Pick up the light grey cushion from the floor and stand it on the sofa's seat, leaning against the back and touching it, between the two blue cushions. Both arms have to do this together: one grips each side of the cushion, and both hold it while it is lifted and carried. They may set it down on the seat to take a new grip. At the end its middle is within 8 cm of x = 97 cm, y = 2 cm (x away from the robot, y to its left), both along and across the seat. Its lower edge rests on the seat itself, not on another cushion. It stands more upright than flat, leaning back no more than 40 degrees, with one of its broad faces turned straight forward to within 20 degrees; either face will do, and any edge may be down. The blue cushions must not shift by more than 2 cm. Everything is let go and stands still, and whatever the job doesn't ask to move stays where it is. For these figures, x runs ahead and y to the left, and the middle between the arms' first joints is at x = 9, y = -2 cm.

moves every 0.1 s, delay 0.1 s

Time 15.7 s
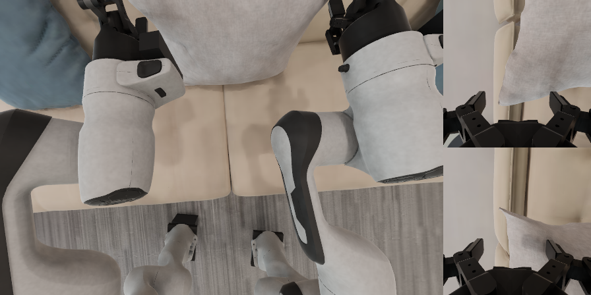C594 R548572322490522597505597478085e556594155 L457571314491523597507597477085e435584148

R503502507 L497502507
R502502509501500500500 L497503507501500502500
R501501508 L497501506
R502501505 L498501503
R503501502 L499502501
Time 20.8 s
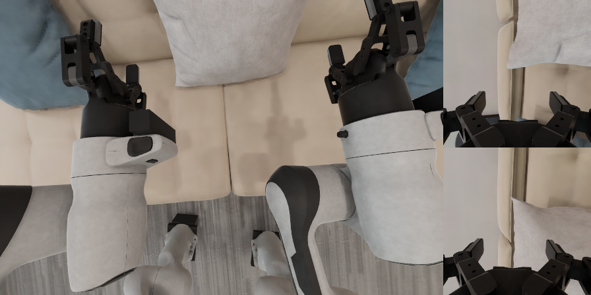C594 R547569298490521597504598479085e556580130 L454568290491521597504598479085e434576124

done
